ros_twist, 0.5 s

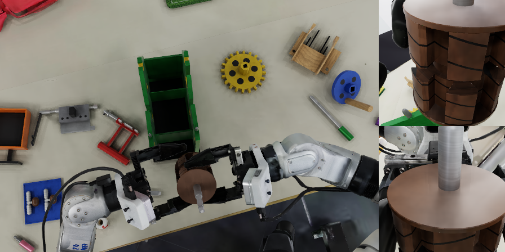R 216 2 206, 4 100 -6, 82 0 57, 58. L 233 15 190, 2 -100 -1, -81 -1 -58, 81. Camera 149 32 835, 24 -7 -97, -27 -96 0

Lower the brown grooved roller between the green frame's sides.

right_twist: {linear: {x: 0.000, y: 0.000, z: 0.000}, angular: {x: 0.00, y: 0.00, z: 0.00}}
right_gripper: {position: 0.018}
left_twist: {linear: {x: 0.000, y: -0.012, z: 0.000}, angular: {x: 0.00, y: 0.00, z: 0.00}}
left_gripper: {position: 0.081}
